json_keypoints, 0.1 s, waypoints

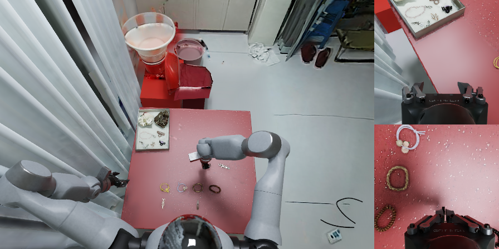R 428 -63 47, 0 0 -100, 95 30 0, 6. L 329 382 111, 40 -22 -89, -48 -88 0, 71. Camera 33 3 1357, 46 3 -89, 5 -100 -1
{"right": {"points": [427.9, -63.2, 166.5, 415.6, -66.9, 46.5, 440.6, -58.9, 46.6]}, "left": {"points": [280.2, 408.3, 217.9, 306.5, 341.8, 111.4, 350.5, 421.3, 111.4]}}

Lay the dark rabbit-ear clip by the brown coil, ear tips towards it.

{"right": {"points": [378.8, -75.7, 166.5, 370.2, -80.6, 46.5, 387.1, -70.0, 46.6]}, "left": {"points": [281.1, 409.1, 217.8, 307.4, 342.3, 111.5, 351.3, 422.0, 111.1]}}
